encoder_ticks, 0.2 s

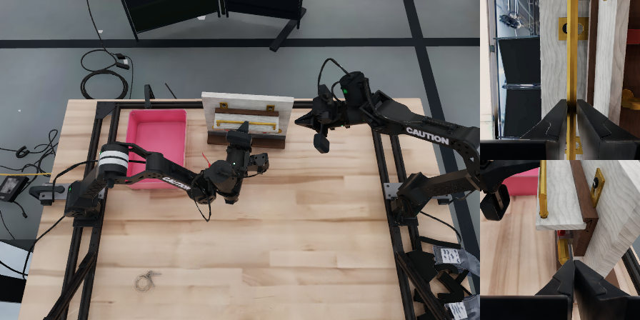R joints -46 74 43 -7 -28 -26, 203 -150 178, 17 82 -54, 99 -15 8, 0. L joints 3 127 67 72 -74 101, 183 0 193, 97 -24 6, 6 -2 -100, 7. Camera -305 10 1041, 41 0 -91, 0 -100 -1
1520,2891,2535,1966,1727,1750,0,2080,3490,2808,2866,1211,3201,7

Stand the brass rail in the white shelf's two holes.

1520,2891,2535,1966,1727,1750,0,2079,3494,2808,2872,1211,3201,0
